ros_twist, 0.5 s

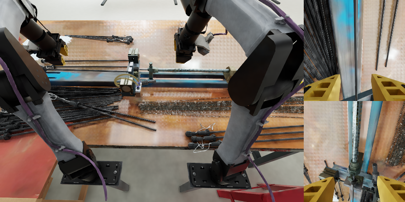R 401 -90 232, 30 21 -93, -95 -5 -32, 49. L 402 398 211, 36 -1 -93, 93 -1 36, 36. Camera -82 1 551, 60 2 -80, 2 -100 -1

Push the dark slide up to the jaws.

finished: true
